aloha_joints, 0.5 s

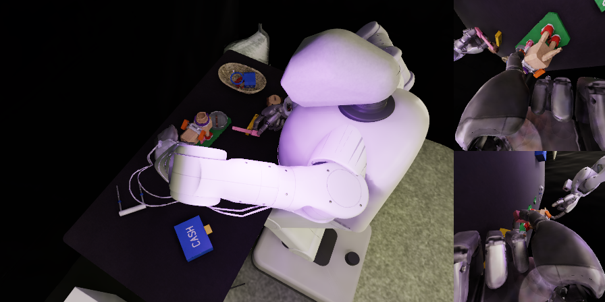R joints 50 -66 -2 122 -38 -39 -21, 306 -92 76, 11 88 -46, -53 45 72, 8, tips -41 -87 194, -42 -102 195, -25 -77 96, -5 -81 91, 14 -87 80. L joints 118 -30 -67 86 -40 -25 15, 512 131 137, -4 -49 -87, 100 -8 0, 77, tips -53 51 200, -53 142 199, -22 72 103, -2 75 100, 16 82 87. Camera 62 534 1045, 27 -43 -86, -85 -53 0
[2.061, -0.530, -1.172, 1.502, -0.697, -0.431, 0.263, 0.82, -0.053, 0.051, 0.200, -0.053, 0.142, 0.199, -0.022, 0.072, 0.103, -0.002, 0.075, 0.100, 0.016, 0.082, 0.087, 0.872, -1.150, -0.034, 2.138, -0.662, -0.674, -0.358, 0.09, -0.041, -0.087, 0.194, -0.042, -0.102, 0.195, -0.025, -0.077, 0.096, -0.005, -0.081, 0.091, 0.014, -0.087, 0.080]

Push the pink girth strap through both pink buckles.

[2.041, -0.517, -1.163, 1.484, -0.688, -0.437, 0.256, 0.84, -0.053, 0.051, 0.200, -0.053, 0.142, 0.199, -0.022, 0.072, 0.103, -0.002, 0.075, 0.100, 0.016, 0.082, 0.087, 0.663, -0.727, 0.218, 1.913, -0.169, -0.817, -0.215, 0.00, -0.041, -0.087, 0.194, -0.042, -0.102, 0.195, -0.026, -0.077, 0.096, -0.005, -0.081, 0.091, 0.014, -0.087, 0.080]
